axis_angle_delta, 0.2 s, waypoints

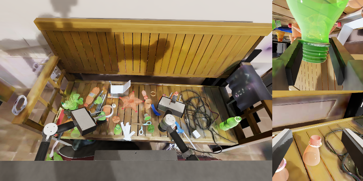R 587 -270 154, 83 -45 -33, -45 -89 8, 50. L 466 217 128, 54 -68 -50, 77 63 -2, 23. Base. Head 0 57. Camera 145 -1 905, 54 0 -84, 0 -100 0

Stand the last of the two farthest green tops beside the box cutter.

right position: 0.0 0.0 0.1; rotation: 0.18 0.52 -0.84 0.7; gripper: 5.0
left position: -3.5 -2.3 -1.3; rotation: -0.81 0.03 0.59 13.3; gripper: 0.0
base: 0.0 0.0 0.1
head: 0.0 -0.2
